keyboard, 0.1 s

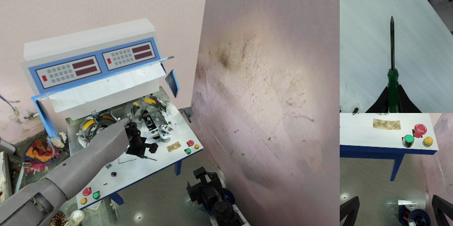R 121 745 230, -23 64 73, 90 -14 41, 89. L -147 806 367, 17 97 -16, -29 -10 -95, 11. Base. Camera 825, 0 78 63, 100 0 0

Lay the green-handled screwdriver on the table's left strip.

R> x1 L> r13 s1 x11
